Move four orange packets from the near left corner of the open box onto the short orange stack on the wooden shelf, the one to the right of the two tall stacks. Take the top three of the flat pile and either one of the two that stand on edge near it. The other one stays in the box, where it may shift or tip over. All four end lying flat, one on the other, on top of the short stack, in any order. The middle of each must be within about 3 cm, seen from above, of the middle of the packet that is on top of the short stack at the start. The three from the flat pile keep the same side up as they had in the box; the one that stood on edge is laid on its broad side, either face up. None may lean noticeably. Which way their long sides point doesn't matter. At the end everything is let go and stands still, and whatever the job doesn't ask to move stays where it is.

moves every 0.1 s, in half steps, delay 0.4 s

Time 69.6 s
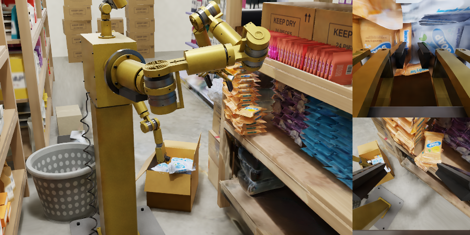C520 R553616654533582547582500443090e569563570 L485798781514599502482505402022e429653796

L500502500500502500496
L500500500500500500495
L500500500500500500495
hold
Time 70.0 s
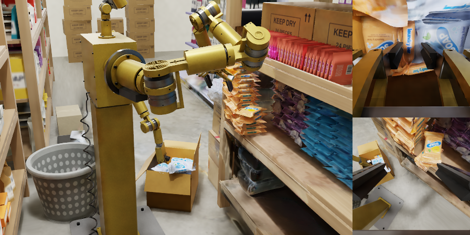C520 R553616654533582547582500443090e569563570 L485798783514599503482505402035e429652796

hold
hold
hold
hold
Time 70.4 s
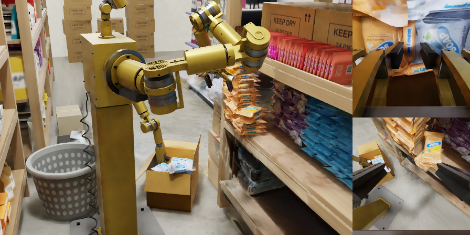C520 R553616654533582547582500443090e569563570 L485798783514599502482505402031e429652796

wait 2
L500486500
L500472500502498501500
L501474503502498501469
L501480507500500500469
L501490507501500498480
L500498504
L498500499
hold
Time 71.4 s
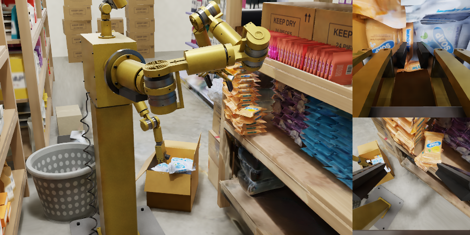C520 R553616654533582547582500443090e569563570 L485794782513599503481506402010e428651798

L500506500e503500499
L499514502497500501500e506504492
L499516502e505506489
L501508498e500504494
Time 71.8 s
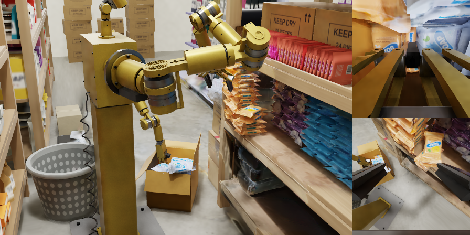C520 R553616654533582547582500443090e569563570 L486793783515599504481506402000e428651800

hold
hold
hold
hold
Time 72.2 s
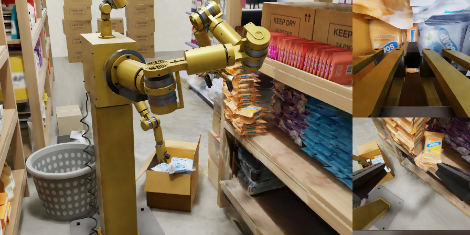C520 R553616654533582547582500443090e569563570 L486795784514599503482505402000e428651798

L500502500
L500508500
L499510502
L499508497
L500504496
L500504494
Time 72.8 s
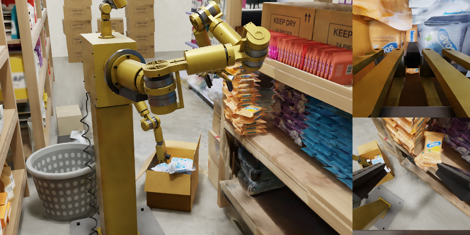C520 R553616654533582547582500443090e569563570 L486796784514599503482505402000e428651798

L500502496
L500502496
L500502496
L499504493
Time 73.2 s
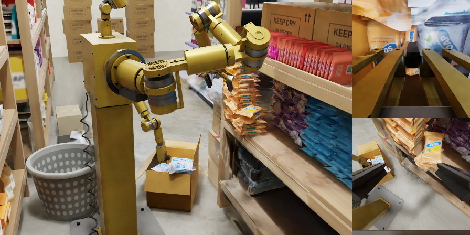C520 R553616654533582547582500443090e569563570 L486797784514599503482505402000e429652797

L498504495
L500504494
L500504494
L499502493
